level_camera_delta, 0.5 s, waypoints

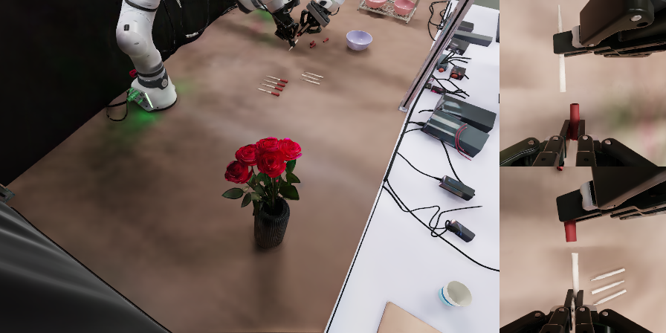R 206 754 1236, 46 85 -25, 72 -52 -46, 5. L 255 744 1319, -54 82 17, -70 -55 45, 12. Camera 869, 0 83 56, 100 0 0

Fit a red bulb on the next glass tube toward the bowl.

R504494496496498500495 L507507489504497497488
